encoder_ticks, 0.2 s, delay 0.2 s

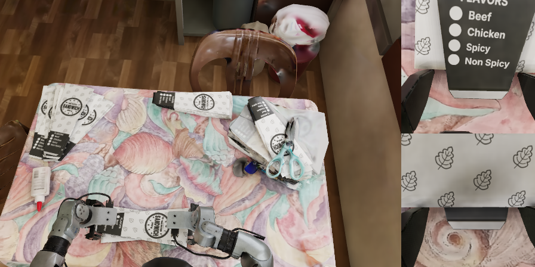R joints -69 -23 61 -3 -2 69 62, 251 -2 11, 0 25 -97, 100 1 0, 82. L joints -36 79 -37 13 -5 4 -70, 238 284 14, 0 -20 -98, -100 -6 1, 82. Camera 71 -39 1061, 44 3 -90, 8 -100 1
1263,1788,2741,2009,2027,2829,2754,82,1638,2950,1630,2192,1989,2096,1250,82

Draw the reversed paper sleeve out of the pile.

1263,1788,2741,2009,2027,2829,2754,82,1643,2950,1629,2169,1986,2112,1255,82
